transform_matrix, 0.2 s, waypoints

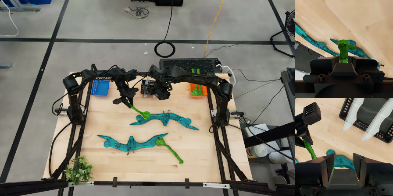R 135 -21 161, -2 38 -93, 34 -87 -36, 32. L 76 117 93, -64 -36 -67, 69 -65 -31, 17. Camera -299 12 1035, 42 0 -91, 1 -100 1
right matrix: 0.939 0.343 -0.018 0.135 0.324 -0.867 0.378 -0.021 0.114 -0.361 -0.926 0.161; gripper: 0.032
left matrix: 0.325 0.693 -0.644 0.076 0.667 -0.650 -0.363 0.117 -0.670 -0.312 -0.673 0.093; gripper: 0.017

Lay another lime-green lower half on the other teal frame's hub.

right matrix: 0.973 0.222 0.065 0.154 0.194 -0.937 0.291 -0.027 0.125 -0.270 -0.955 0.154; gripper: 0.033
left matrix: 0.401 0.673 -0.621 0.082 0.609 -0.702 -0.369 0.126 -0.685 -0.230 -0.691 0.080; gripper: 0.000
